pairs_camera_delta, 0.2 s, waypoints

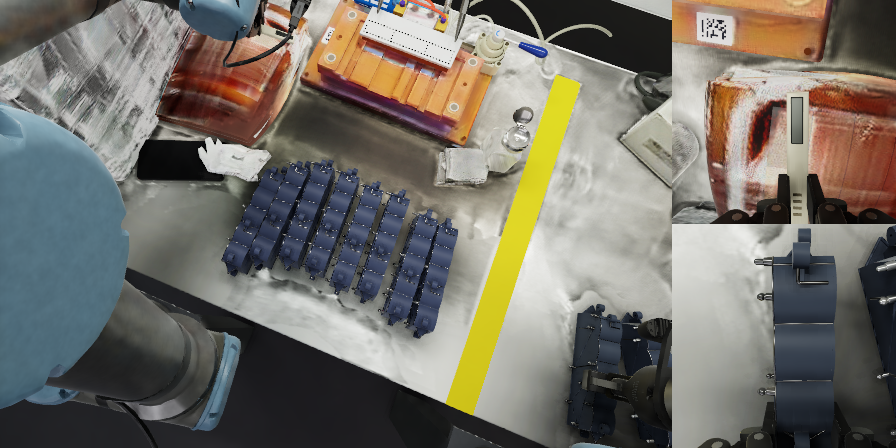R 408 246 661, 0 23 97, 97 22 -5, 35. L -135 -338 726, -14 9 99, -28 95 -12, 14. Camera 756, 0 -23 -97

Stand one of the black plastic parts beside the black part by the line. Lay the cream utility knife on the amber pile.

R: position x=+0 y=+0 z=+0 grip=-35 | L: position x=-6 y=-8 z=+23 rotation rx=+0.2 ry=-0.2 rz=-0.1 grip=-14
